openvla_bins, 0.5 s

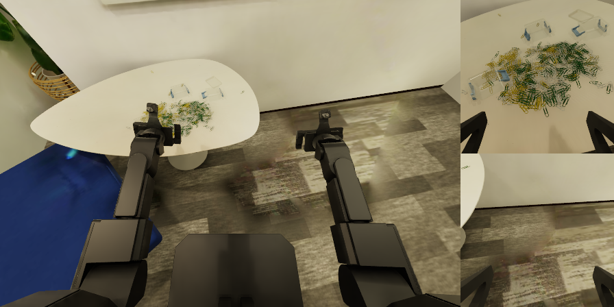R 305 -77 643, 10 -44 89, 99 -6 -14, 99. L -244 -97 633, -8 -48 87, 99 4 12, 99. Base. Camera 659, 0 -49 -87

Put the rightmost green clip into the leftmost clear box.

128 128 128 128 128 128 252 128 128 128 128 128 128 252 147 124 126
